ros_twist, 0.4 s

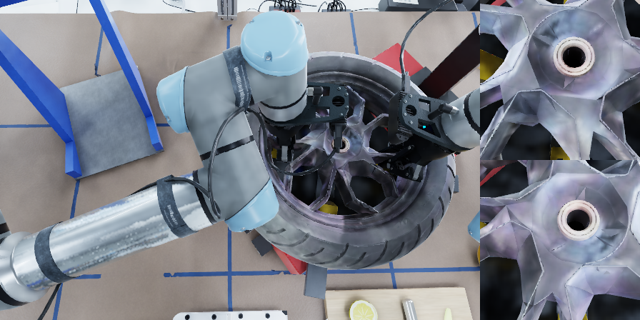R 418 -329 201, 5 20 -98, 97 -24 0, 24. L 454 -132 201, -2 -20 -98, -99 12 0, 24. Camera 211 -19 794, 33 -2 -94, -3 -100 1

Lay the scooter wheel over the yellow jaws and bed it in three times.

right_twist: {linear: {x: 0.000, y: -0.001, z: 0.001}, angular: {x: 0.00, y: 0.00, z: 0.00}}
right_gripper: {position: 0.014}
left_twist: {linear: {x: 0.000, y: 0.002, z: -0.002}, angular: {x: 0.00, y: 0.00, z: 0.00}}
left_gripper: {position: 0.014}
